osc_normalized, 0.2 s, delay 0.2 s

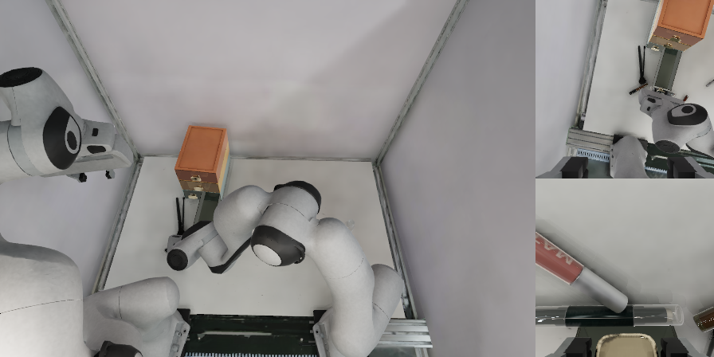R 312 208 42, 58 -6 -82, 11 99 1, 44. L 249 367 573, 0 0 -100, 18 -98 0, 51. Camera -165 -30 1181, 56 -2 -83, 0 -100 2

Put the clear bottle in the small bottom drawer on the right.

[-0.026, 0.000, 0.027, -0.001, 0.001, 0.004, -0.39, 0.000, 0.000, 0.000, 0.000, 0.000, 0.000, -0.32]
